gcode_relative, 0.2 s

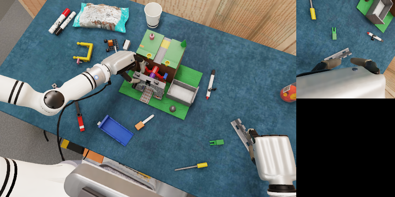R 292 -302 185, 32 19 -93, 79 48 38, 19, tips -4 75 124, -2 120 131, -9 86 77, -27 86 72, -46 90 69. L 386 90 122, -2 -71 -71, 100 -2 0, 28, tips -2 71 134, 0 122 141, 10 86 85, 28 87 81, 46 93 78. Camera 132 -46 767, 28 11 -95, 39 -92 0

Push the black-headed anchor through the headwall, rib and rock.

T1 G91 G1 X0.0 Y0.0 Z0.0 A0.0 B0.0 C0.0 S26.5
T2 G91 G1 X-2.0 Y-1.9 Z-2.3 A0.0 B0.0 C0.0 S35.0
